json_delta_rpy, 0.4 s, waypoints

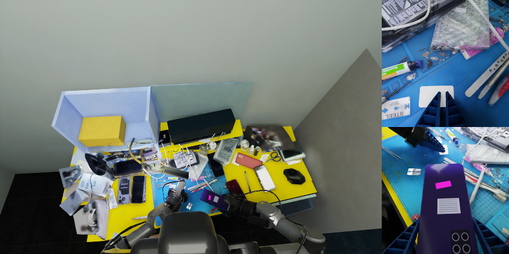R 272 -221 72, 35 68 -64, 89 -46 0, 73. L 376 2 16, 66 -28 -70, -40 -92 -1, 7. Camera 63 -42 1348, 49 -2 -87, -6 -100 -1

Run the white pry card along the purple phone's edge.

{"right": {"position": {"x": -0.1, "y": 0.3, "z": 0.0}, "rotation": {"roll": 0.0, "pitch": -0.1, "yaw": 0.0}, "grip": 0.58}, "left": {"position": {"x": -20.1, "y": 0.0, "z": 2.6}, "rotation": {"roll": 0.0, "pitch": 0.5, "yaw": 0.0}}}
